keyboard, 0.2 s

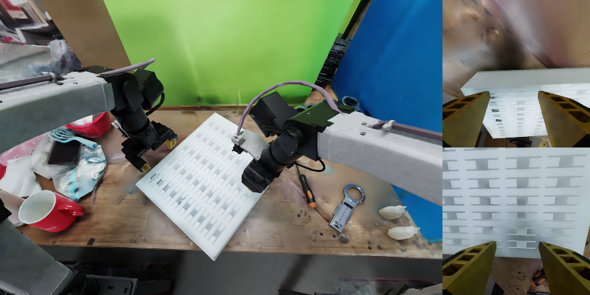R 90 473 230, -23 96 14, 62 3 78, 63. L -183 474 284, 8 100 -2, 64 -4 77, 74. Camera 565, -1 84 55, 100 1 0

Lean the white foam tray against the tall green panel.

R> r1 s12 z14 L> a1 f1 w11 k1 z15
